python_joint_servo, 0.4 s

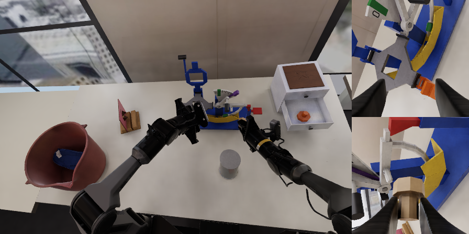R joints 30 93 -42 -3 -23 95, 391 -84 160, 80 44 -41, -38 -17 -91, 19. L joints -32 84 -71 8 37 37, 371 92 252, 64 -28 -72, -76 -37 -53, 52. Camera -6 1 892, 50 22 -84, 12 -98 -18
right.servo_j([0.526, 1.625, -0.730, -0.046, -0.400, 1.653])
right.gripper.move(0.019)
left.servo_j([-0.553, 1.464, -1.243, 0.143, 0.642, 0.648])
left.gripper.move(0.052)

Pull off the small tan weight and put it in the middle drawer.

right.servo_j([0.452, 1.551, -0.807, 0.058, -0.185, 1.807])
right.gripper.move(0.000)
left.servo_j([-0.424, 1.442, -1.155, 0.210, 0.366, 0.835])
